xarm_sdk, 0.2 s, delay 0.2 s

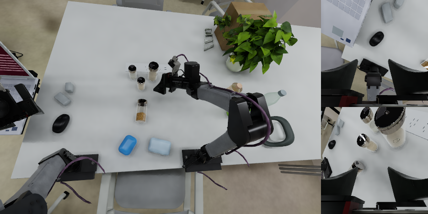R 368 -96 88, 41 77 -49, 58 -63 -51, 87. L 163 402 213, 36 20 -91, 49 -87 0, 86. Camera 7 3 707, 36 -14 -92, -5 -99 14
right.set_servo_cartesian([368.1, -96.4, 88.0, -133.6, -45.1, 6.0])
right.set_gripper_position(845)
left.set_servo_cartesian([162.6, 401.8, 213.0, 179.8, -24.5, 29.6])
left.set_gripper_position(845)

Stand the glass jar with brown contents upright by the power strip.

right.set_servo_cartesian([310.8, -66.2, 121.6, -144.9, -20.4, -1.8])
left.set_servo_cartesian([162.6, 401.9, 213.0, 179.8, -24.5, 29.5])
left.set_gripper_position(850)
